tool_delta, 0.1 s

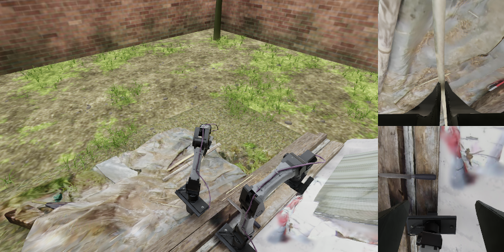R 502 897 638, 34 90 29, 66 0 -75, 87. L 123 1217 1173, 7 100 -1, 92 -7 -39, 5. Camera 1310, 0 62 78, 100 0 0

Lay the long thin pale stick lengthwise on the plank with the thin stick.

R500500500500500500500 L517582514493498510495
